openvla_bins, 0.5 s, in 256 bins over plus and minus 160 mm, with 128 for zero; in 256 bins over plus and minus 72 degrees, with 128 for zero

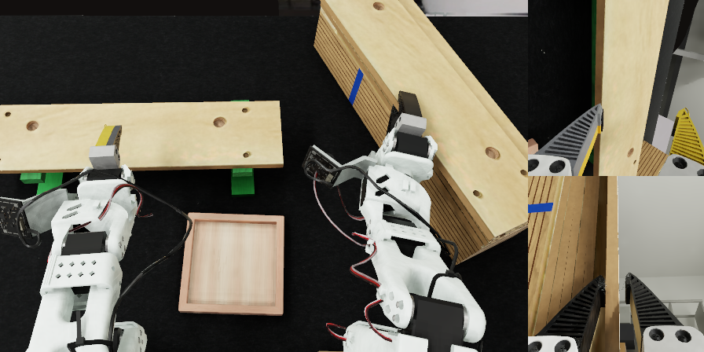R 155 -82 505, 19 -85 49, 11 -48 -87, 8. L -157 -15 519, -9 -42 90, -3 -91 -42, 46. Camera 573, 3 -43 -90

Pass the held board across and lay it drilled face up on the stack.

128 129 130 130 129 128 0 128 126 127 128 128 128 109
